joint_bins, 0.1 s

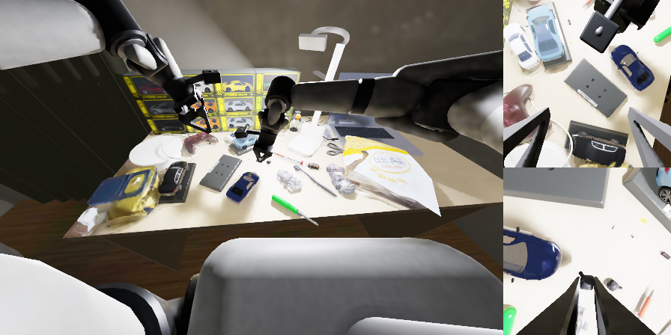R joints -79 23 -71 -97 54 70 -27, 467 26 53, 6 17 -98, 96 -27 1, 16. L joints -87 72 -64 -109 40 41 -68, 468 201 204, 12 -41 -91, -95 -31 1, 89. Torso joints 440. Base. Camera 65 61 419, 70 0 -72, 0 -100 0

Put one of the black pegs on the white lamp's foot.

128 128 128 128 128 128 127 21 128 128 128 128 128 128 128 253 128 128 128 128
